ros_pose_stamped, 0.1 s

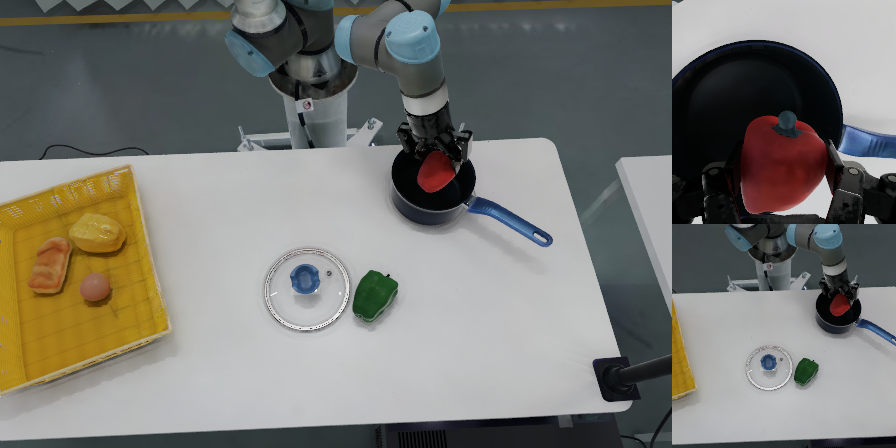R 232 429 117, 0 35 -94, 0 94 35, 63. Camera 781 494 895, -39 -22 -90, -46 89 -1
pose: {position: {x: 0.2324, y: 0.4292, z: 0.1172}, orientation: {x: -0.001, y: -0.984, z: -0.176, w: 0.000}}
gripper: {position: 0.0626}

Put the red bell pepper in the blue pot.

pose: {position: {x: 0.2321, y: 0.4429, z: 0.0776}, orientation: {x: -0.001, y: -0.985, z: -0.174, w: 0.001}}
gripper: {position: 0.0230}
